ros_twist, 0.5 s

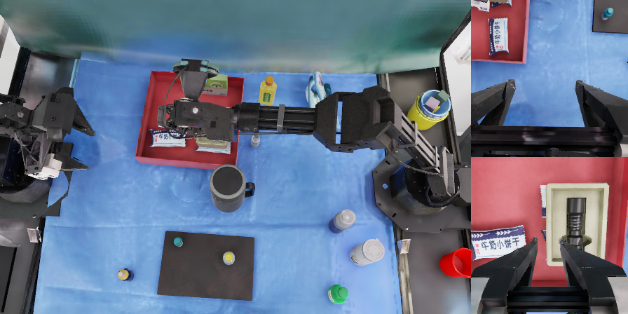R 133 65 97, 38 -2 -93, -6 -100 -1, 22. L 1 261 236, 1 -53 -85, -100 1 -2, 64. Camera -272 -29 942, 35 0 -94, 3 -100 1

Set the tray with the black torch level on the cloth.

right_twist: {linear: {x: 0.026, y: -0.002, z: -0.055}, angular: {x: 0.00, y: 0.00, z: 0.00}}
right_gripper: {position: 0.021}
left_twist: {linear: {x: 0.000, y: 0.000, z: 0.000}, angular: {x: 0.00, y: 0.00, z: 0.00}}
left_gripper: {position: 0.065}
